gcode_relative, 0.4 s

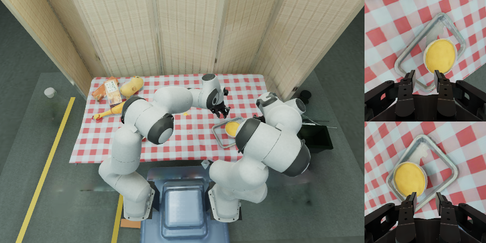R 365 -437 167, 14 35 -93, -35 -86 -37, 32. L 438 -247 165, -14 -34 -93, -36 -86 37, 32. Camera -196 -18 1246, 48 1 -88, 1 -100 -1

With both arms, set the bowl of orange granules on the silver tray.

T1 G91 G1 X-0.1 Y-0.4 Z0.0 A0.0 B0.0 C0.0 S31.7
T2 G91 G1 X-0.5 Y0.0 Z-0.2 A0.0 B0.0 C0.0 S32.2
